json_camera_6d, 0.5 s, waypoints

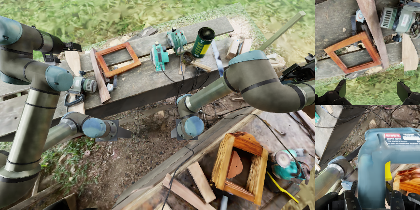R 629 -105 655, -64 44 63, 73 59 33, 48. L -444 -288 660, 0 -24 97, -100 2 0, 87. Camera 989, 0 -28 -96
{"right": {"position": [0.629, -0.105, 0.655], "rotation": [0.230, -0.678, 0.698, 0.733, 0.592, 0.334], "gripper": 0.048}, "left": {"position": [-0.444, -0.288, 0.660], "rotation": [0.016, 0.970, 0.244, -1.000, 0.015, 0.004], "gripper": 0.087}}

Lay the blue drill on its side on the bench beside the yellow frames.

{"right": {"position": [0.760, -0.004, 0.664], "rotation": [0.593, -0.516, 0.619, 0.466, 0.846, 0.260], "gripper": 0.008}, "left": {"position": [-0.444, -0.288, 0.660], "rotation": [0.016, 0.970, 0.244, -1.000, 0.015, 0.004], "gripper": 0.087}}
